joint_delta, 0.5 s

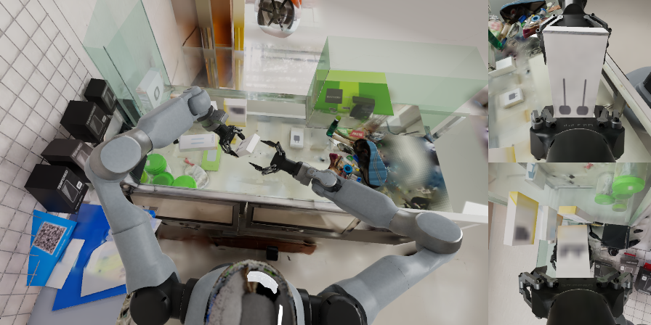R joints -153 -37 90 104 -105 -26 14, 527 8 163, 38 92 -6, -92 37 -15, 101. L joints 128 64 -67 -69 -71 -13 65, 559 63 116, -8 -56 -82, -92 37 -16, 71. Camera 43 18 1038, 44 3 -90, 9 -100 1

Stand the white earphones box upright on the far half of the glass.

R491453510481507505473501 L500500500500500500500494
